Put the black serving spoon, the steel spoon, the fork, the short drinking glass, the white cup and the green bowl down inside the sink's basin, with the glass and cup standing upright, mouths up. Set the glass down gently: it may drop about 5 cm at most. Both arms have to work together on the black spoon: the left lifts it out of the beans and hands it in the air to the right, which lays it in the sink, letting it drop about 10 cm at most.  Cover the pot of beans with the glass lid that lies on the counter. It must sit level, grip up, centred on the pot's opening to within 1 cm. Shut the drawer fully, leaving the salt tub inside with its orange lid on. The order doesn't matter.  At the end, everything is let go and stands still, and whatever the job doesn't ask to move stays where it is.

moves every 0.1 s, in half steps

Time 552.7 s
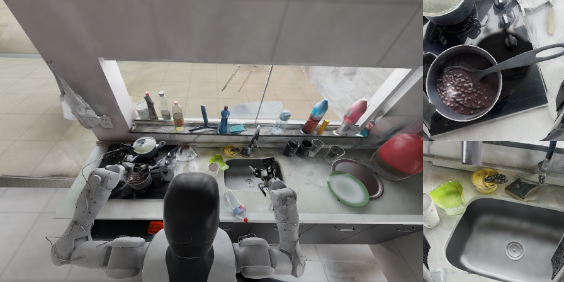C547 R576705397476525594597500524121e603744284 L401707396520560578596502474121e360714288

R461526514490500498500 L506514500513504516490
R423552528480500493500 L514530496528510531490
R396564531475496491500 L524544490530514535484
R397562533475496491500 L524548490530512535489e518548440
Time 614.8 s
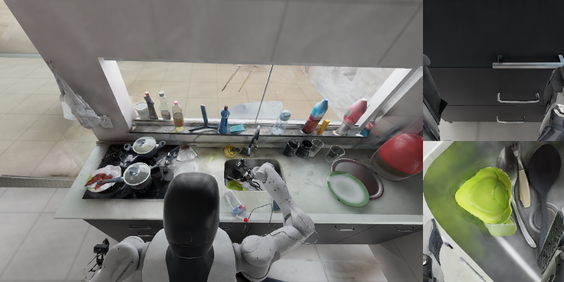C547 R560768412456582538566501575099e611714313 L362805319500521598600501500100e383720230

hold
hold
hold
hold
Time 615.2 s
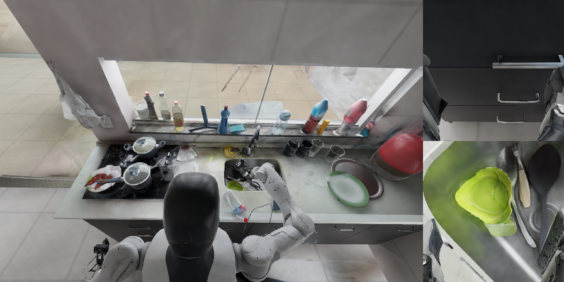C547 R560768412456582538566501575099e611714313 L362805319500521598600501500100e383720230

done
